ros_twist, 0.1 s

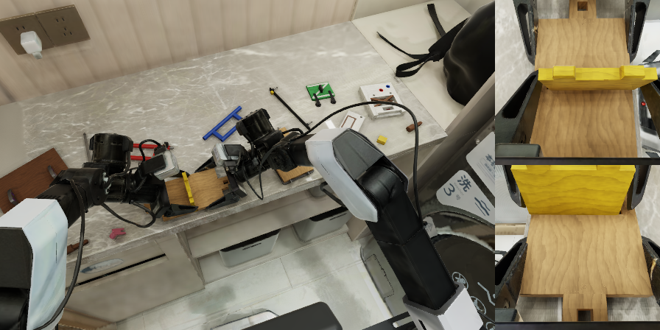R 430 -7 19, -2 92 -39, 100 2 0, 90. L 424 35 44, 1 -79 -61, -100 -1 -1, 82. Camera 81 10 675, 49 -16 -85, -31 -95 0

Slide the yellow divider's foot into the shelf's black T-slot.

right_twist: {linear: {x: 0.000, y: 0.000, z: 0.000}, angular: {x: 0.00, y: 0.00, z: 0.00}}
right_gripper: {position: 0.049}
left_twist: {linear: {x: 0.032, y: 0.006, z: 0.004}, angular: {x: 0.00, y: -0.03, z: 0.01}}
left_gripper: {position: 0.082}
